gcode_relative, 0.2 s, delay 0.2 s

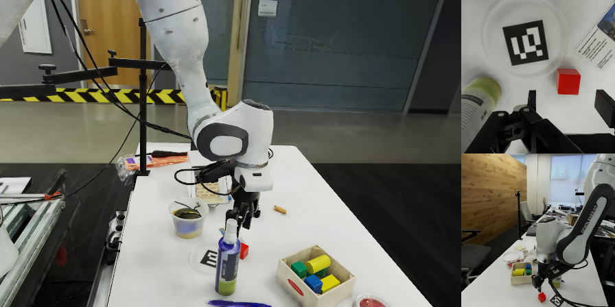R 529 145 82, -1 -2 -100, 63 78 -2, 67. Camera 354 -507 607, 18 90 -41, 98 -15 9

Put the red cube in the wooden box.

G91 G1 X-0.2 Y0.1 Z-0.5 A0.0 B0.0 C0.2 S65.6
